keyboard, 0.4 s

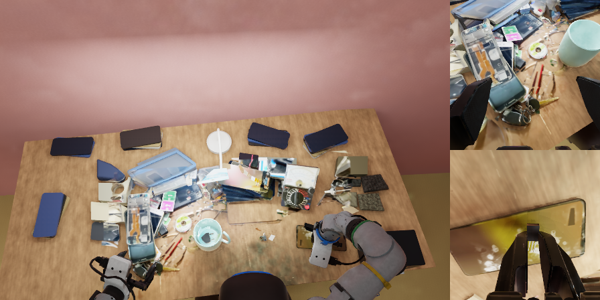R 272 1005 193, -2 100 -4, -95 -1 30, 10. L -227 854 116, 29 57 77, 94 -3 -33, 82. Camera 1030, -1 89 45, 100 1 0

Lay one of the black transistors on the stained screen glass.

R> a1 f3 z17
